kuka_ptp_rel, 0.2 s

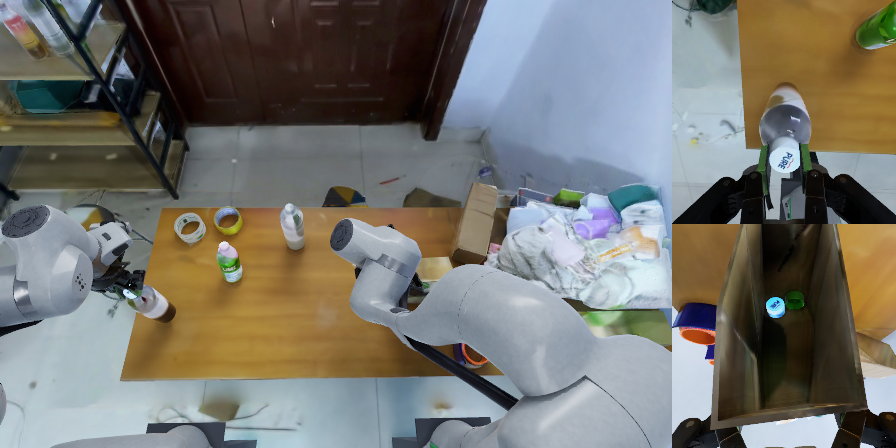R joints 31 -1 -1 -138 -39 112 -44, 417 -268 189, 5 -63 -77, 99 12 -3, 78. L joints 3 -31 12 -153 7 122 6, 354 449 252, 0 0 -100, 8 -100 0, 30. Camera 64 -24 1108, 48 -2 -88, -2 -100 2

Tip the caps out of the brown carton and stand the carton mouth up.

R: PTP_REL {A1 3.43, A2 6.43, A3 1.66, A4 5.43, A5 -1.80, A6 -8.46, A7 4.39}
R: GRIP(60.2)
L: GRIP(19.5)
